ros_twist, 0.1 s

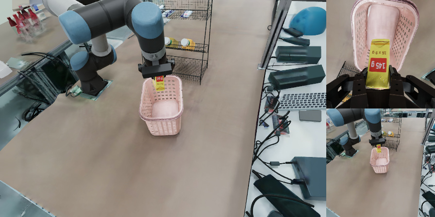R 585 -109 323, -19 34 -92, -86 -51 -1, 29. Camera 883 -595 763, -35 56 -75, 90 42 -11

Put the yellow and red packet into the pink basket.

twist: {linear: {x: 0.007, y: -0.047, z: 0.005}, angular: {x: -0.11, y: -0.02, z: -0.22}}
gripper: {position: 0.000}
